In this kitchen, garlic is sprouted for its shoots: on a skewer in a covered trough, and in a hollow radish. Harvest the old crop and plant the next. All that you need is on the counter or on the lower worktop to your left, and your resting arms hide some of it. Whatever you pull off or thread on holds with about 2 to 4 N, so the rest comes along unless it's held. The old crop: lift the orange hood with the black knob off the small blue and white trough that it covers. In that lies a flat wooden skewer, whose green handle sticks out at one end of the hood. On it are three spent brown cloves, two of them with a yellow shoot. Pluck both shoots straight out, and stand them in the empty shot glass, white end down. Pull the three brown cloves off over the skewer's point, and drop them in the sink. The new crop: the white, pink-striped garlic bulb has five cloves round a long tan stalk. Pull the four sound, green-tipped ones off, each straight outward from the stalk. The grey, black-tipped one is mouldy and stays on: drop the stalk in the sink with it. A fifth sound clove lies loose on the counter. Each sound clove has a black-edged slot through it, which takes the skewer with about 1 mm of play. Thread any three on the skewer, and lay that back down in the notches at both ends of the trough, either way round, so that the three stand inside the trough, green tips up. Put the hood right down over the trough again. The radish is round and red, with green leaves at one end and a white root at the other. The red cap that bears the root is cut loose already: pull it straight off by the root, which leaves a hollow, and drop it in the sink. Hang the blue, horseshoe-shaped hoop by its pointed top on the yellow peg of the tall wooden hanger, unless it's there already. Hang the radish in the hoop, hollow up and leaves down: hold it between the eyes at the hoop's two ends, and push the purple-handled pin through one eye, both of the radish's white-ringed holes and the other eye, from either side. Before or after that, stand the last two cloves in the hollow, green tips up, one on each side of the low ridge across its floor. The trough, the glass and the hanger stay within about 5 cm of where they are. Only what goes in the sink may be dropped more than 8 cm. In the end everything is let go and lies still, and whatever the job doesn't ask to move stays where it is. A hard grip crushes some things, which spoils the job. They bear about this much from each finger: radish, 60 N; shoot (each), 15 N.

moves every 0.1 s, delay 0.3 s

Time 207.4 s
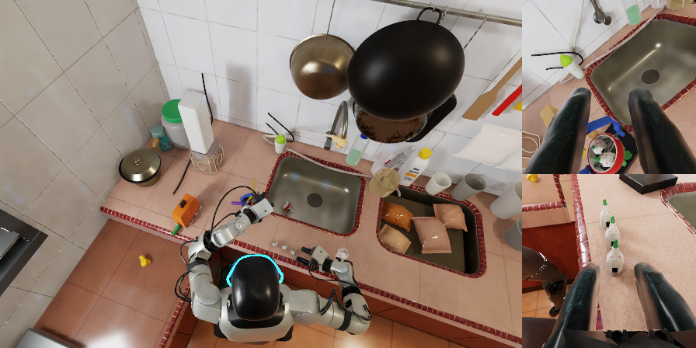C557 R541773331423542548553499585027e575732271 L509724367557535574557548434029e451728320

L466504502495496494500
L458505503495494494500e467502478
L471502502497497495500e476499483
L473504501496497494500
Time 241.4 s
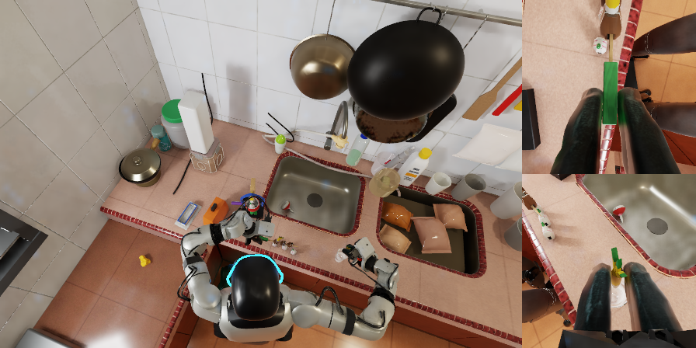C557 R581751330452560564580500560010e578710266 L504759341539592496483503401010e449717323

R500504500
R500508500
R499515499
R499518499
R499514499
R500512498
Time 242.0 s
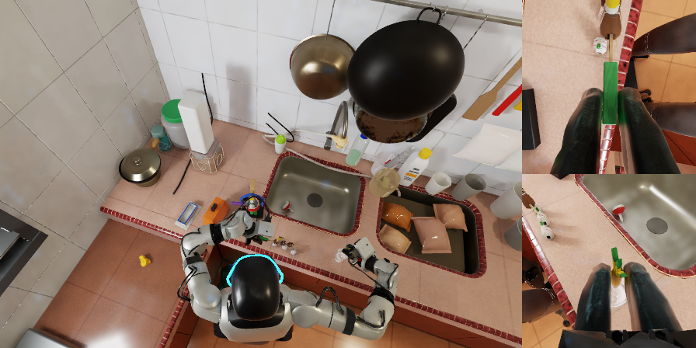C557 R582752331452560564580500560010e578711266 L504759341539592496483503401010e449717323

R500511499
R500511500
R499511499
R499510499
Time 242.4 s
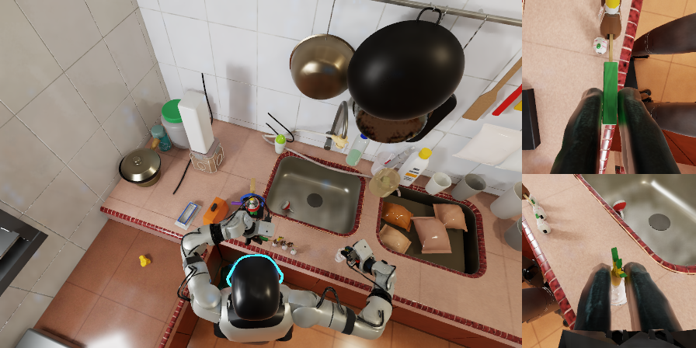C557 R581757330452560564580500560010e578714267 L504759341539592496483503401010e449717323

R499507500
R499506500
R499506500
R499504500
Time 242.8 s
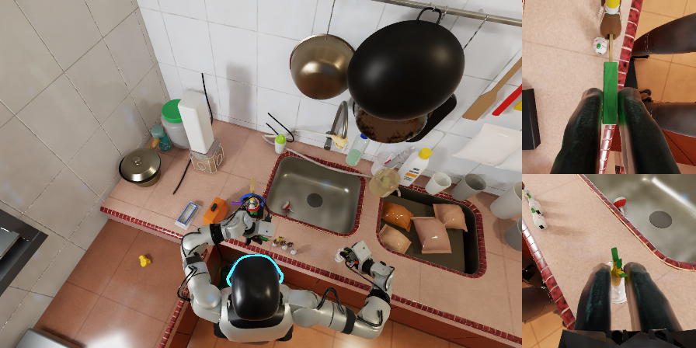C557 R581760330452560564580501559009e578716267 L504759341539592496483503401010e449717323

R499502500
hold
hold
hold
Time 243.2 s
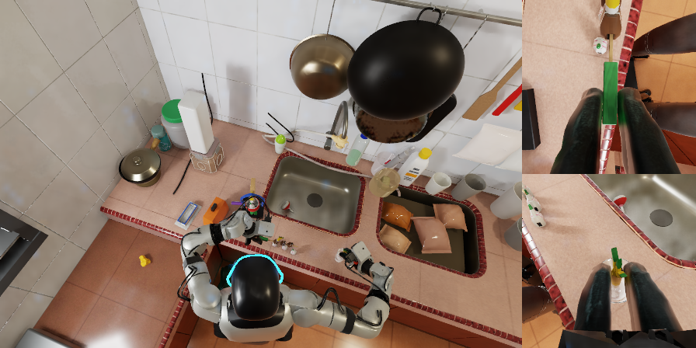C557 R582761330452560564580501559009e578717267 L504759341539592496483503401010e449717323

R499501500500499499523
R500501500500499500523
R500500501500499500513
hold
hold
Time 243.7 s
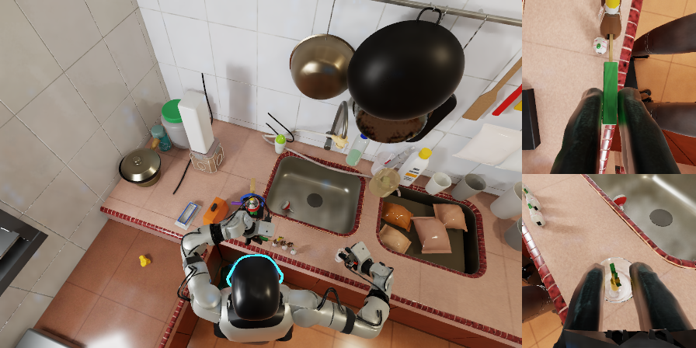C557 R581762330452560564580500560025e578717267 L504759341539592496483503401010e449717323

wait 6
R501496498500500500494
R503493495500500500494
R503484493 L502500499
R502477492503499501500 L504499498
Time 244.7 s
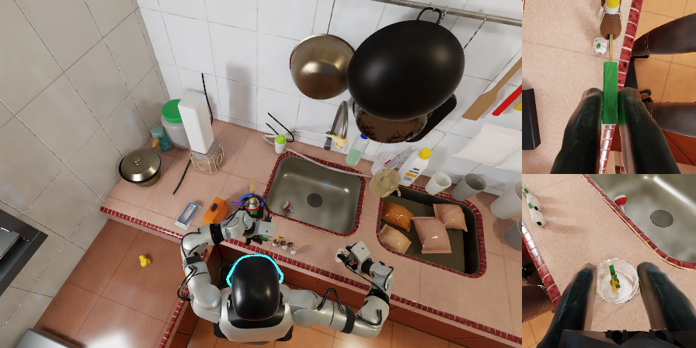C557 R582762330452560564580500560031e578717268 L504759341539592496483503401010e449717323

R488477495507494503500 L512496496502501497491
R476479499510490504500 L520492493504503495491
R464485501511487505500 L528491493505504494491
R459488501512486506500 L531493493506505494491
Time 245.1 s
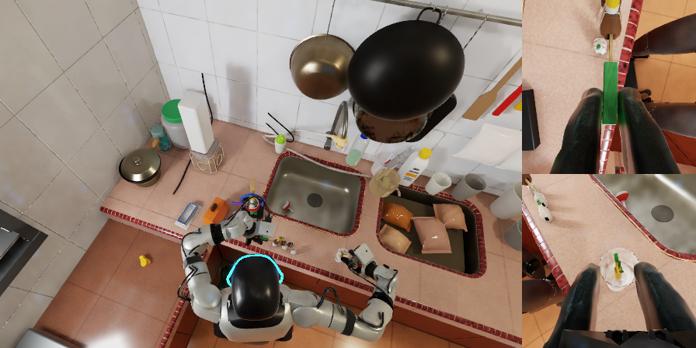C557 R583758326452561562579501561027e578714265 L505759341539592497483503401010e450717323

R470492501509490504500 L521495497504503496491
R471494500508491503500 L521500499504503496491
R467495501509490503500 L525504500504504496491
R470495500508491503500 L523505500504504496491
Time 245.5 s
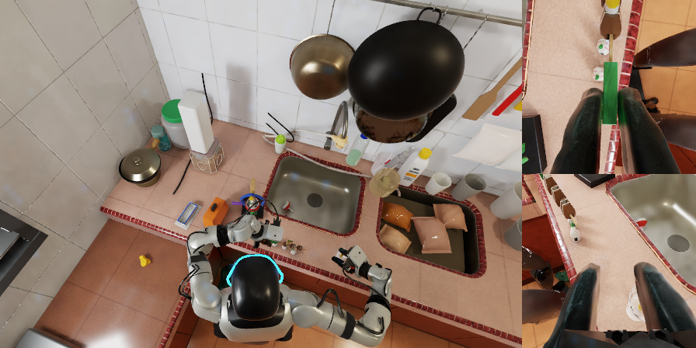C557 R571753326439551560569498572027e577714262 L514757338544590499478509403010e455719324

R473497500506492502500 L517508500503503498491
R476498500506493501500 L514509498503503499491
R476499500505494501500 L514509496502503499491
R480499500504495502500 L511508497502502499491
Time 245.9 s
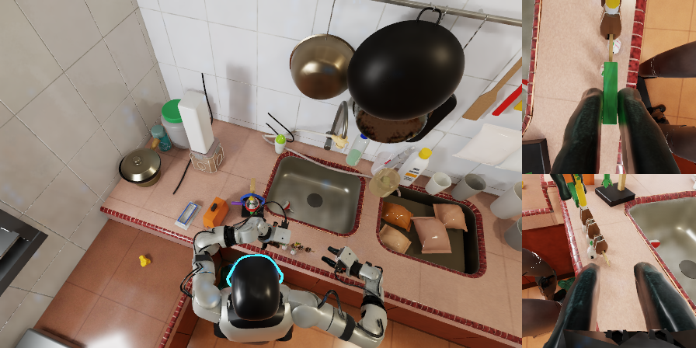C557 R561751326430543557561493579027e577716261 L521759337548588500475514404010e460720324

R483498500504496502500 L509507498
R488499500503498501500 L506504498502502500491
R490499499502499501500 L505503498
R491499500502499501500 L505503498
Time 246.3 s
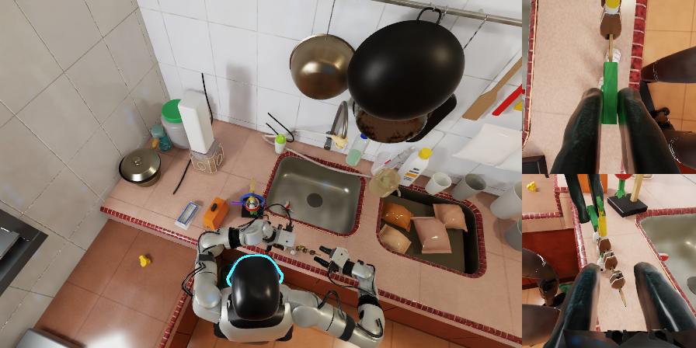C557 R554751326426540554555490583027e577717261 L526762336549587500472515405010e463722324

R490499500502498501500 L506503498501502499491
R491500500 L505503498
R492500499502499501500 L505503498
R492499500 L505503497
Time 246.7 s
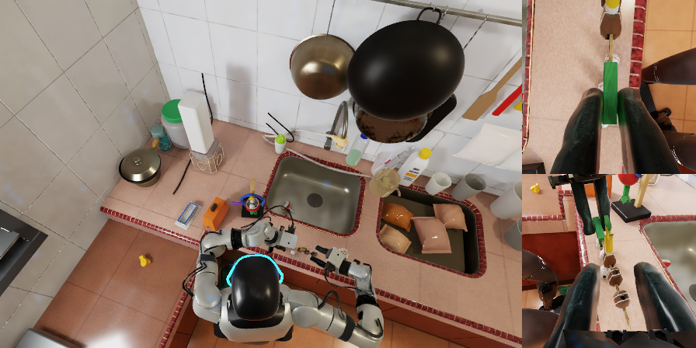C557 R551751326425539553553488584027e577718261 L528763335549587500471516406010e464723324

R494499500 L503502499
R496499500 L502501499
hold
hold
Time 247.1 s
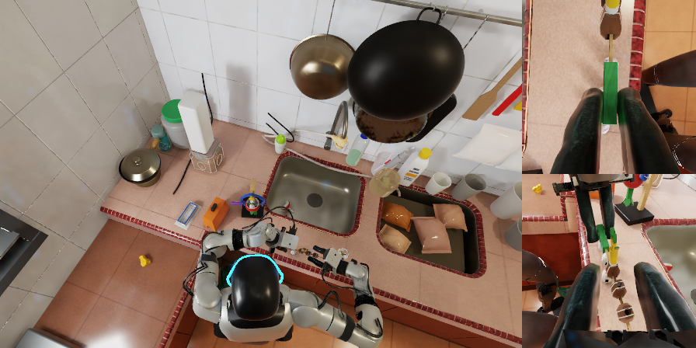C557 R549751326424538553552486584027e577718261 L529764335550587499470516406010e465724324

hold
hold
hold
hold
hold
